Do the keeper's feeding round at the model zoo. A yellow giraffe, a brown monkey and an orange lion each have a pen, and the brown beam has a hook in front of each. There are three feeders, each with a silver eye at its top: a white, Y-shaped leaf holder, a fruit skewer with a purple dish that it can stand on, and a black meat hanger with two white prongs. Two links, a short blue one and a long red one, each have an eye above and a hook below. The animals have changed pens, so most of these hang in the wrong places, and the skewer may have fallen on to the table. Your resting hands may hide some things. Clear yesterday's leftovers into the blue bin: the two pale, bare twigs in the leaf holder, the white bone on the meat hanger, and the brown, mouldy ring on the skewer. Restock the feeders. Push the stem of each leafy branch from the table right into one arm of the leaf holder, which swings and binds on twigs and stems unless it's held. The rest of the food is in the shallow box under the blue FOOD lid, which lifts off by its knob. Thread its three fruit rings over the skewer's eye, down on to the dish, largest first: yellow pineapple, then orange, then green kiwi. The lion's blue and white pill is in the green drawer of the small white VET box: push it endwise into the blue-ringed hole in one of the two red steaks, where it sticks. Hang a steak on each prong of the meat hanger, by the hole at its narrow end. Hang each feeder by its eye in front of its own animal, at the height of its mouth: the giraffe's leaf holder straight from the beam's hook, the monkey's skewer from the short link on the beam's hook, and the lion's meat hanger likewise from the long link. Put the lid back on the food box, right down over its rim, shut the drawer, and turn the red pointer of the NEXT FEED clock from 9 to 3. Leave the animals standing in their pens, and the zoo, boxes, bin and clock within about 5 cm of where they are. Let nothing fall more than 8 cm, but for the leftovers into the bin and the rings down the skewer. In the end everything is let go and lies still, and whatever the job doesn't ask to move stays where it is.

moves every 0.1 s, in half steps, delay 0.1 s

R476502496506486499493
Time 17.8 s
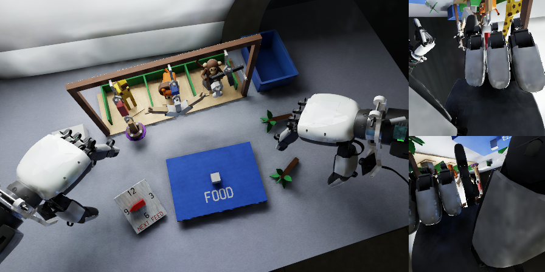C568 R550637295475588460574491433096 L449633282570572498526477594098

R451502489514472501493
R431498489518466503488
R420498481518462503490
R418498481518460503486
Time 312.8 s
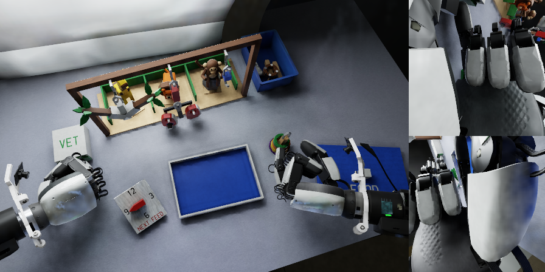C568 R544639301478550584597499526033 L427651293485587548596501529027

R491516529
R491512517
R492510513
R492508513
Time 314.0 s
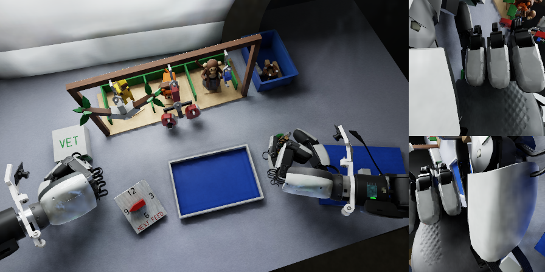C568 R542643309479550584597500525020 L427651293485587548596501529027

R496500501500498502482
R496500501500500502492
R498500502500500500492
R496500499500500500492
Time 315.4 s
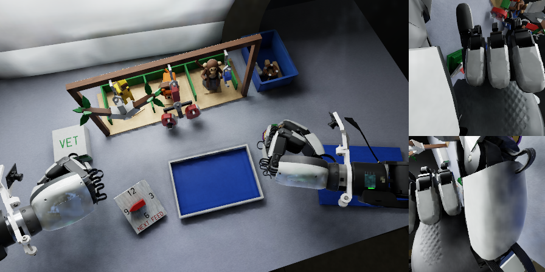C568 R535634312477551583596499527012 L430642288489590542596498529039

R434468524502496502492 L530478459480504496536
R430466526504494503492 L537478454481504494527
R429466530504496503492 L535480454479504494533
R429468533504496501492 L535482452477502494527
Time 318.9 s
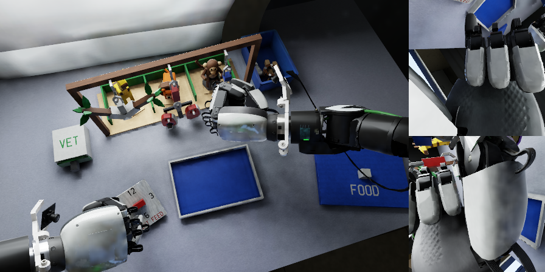C568 R509627331473550582595501531012 L454638261503600495596498527091

R499512504
R500514500
R500514498
R500512498
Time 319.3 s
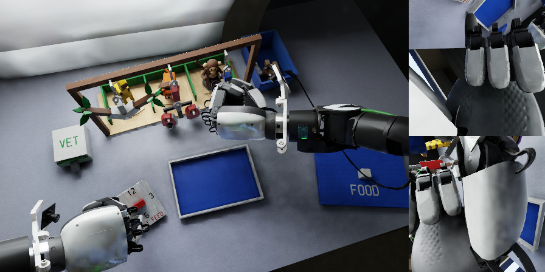C568 R509629332473550582595500532012 L454638261503600495596498527091

R500510498
R500510500
R500510498
R500510498
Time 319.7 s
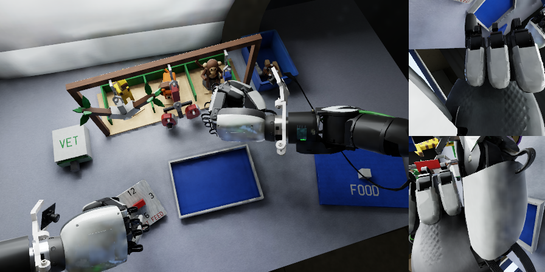C568 R509630332473550582595500532012 L454638261503600495596498527091

R500512498
R502512498
R502514498
R503516496
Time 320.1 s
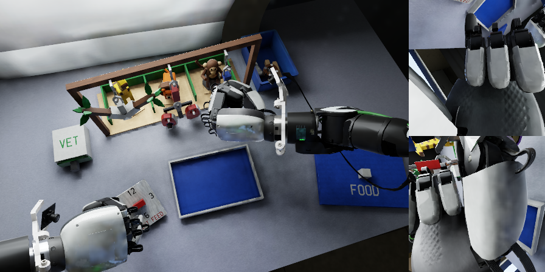C568 R508630332471549582595501532012 L454638261503600495596498527091

R503516496
R503516496
R503514496
R500500500500500500492
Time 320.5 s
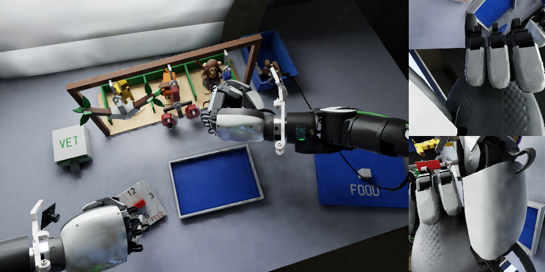C568 R508630332471548583595501532012 L454638261503600495596498527091

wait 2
R502504500
R502504500498500498524
R502504498500500500524
R502502500500500500517
R502504498498500500511
R500500500500500500508
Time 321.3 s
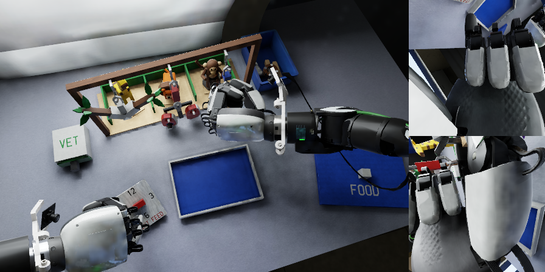C568 R508631332471549582595501532024 L454638261503600495596498527091

R500500500500500500506
R500500500500500500505
R498500500500500500505
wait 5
R508498479 L495516503
R516496458 L491534504
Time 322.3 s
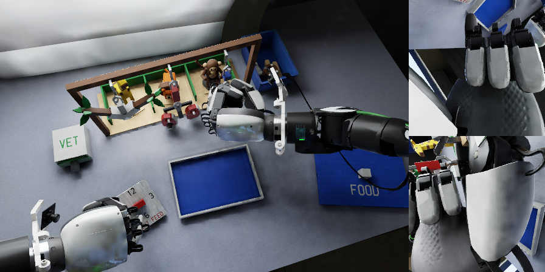C568 R509630332472548583595501532026 L453638262502600496597499526091

R530498438494502499500 L489536506
R545494435491502496500 L495530505
R537494456493502497500 L499516506
R550500471485504495505 L493506505
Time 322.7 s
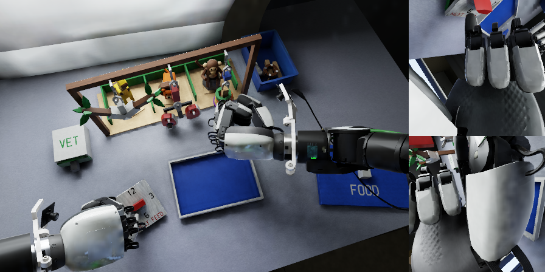C568 R513630320472551581595502532026 L450644263501600495596500527091

R564508473474508495505 L489498504
R568504476478508496500 L487496504
R569502478479508494505 L487494506
R574506475475508493505 L488492508
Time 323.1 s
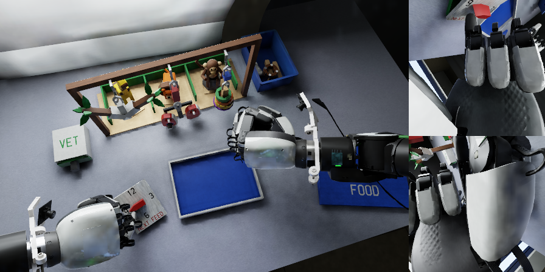C568 R523632316477564573596504527027 L449644264502600495596499527091

R569504478479508494505 L488492510
R571506479479508494505 L492492513
R574508475476508496505 L491492517
R570506476479506494505 L491492517
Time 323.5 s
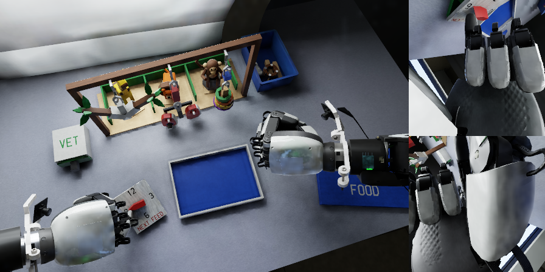C568 R537634310483578560598506520028 L447643265502600494597499526091

R571506479479508494505 L495492517
R573506479477508494505 L499494516
R571508479477508494505 L501494516
R571506481479508494505 L503496517
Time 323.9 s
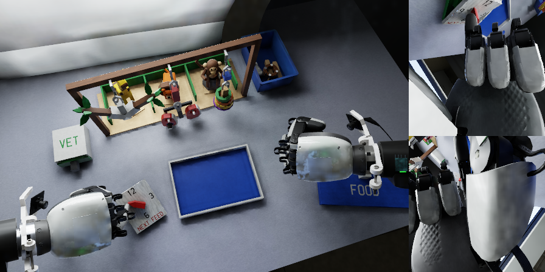C568 R549637305488588546599506514029 L446641268502600495596499526091

R575508479477508494505 L505496519
R572506483479508494505 L505496517
R572508483477508494505 L510498514
R573508479475508493505 L512498514
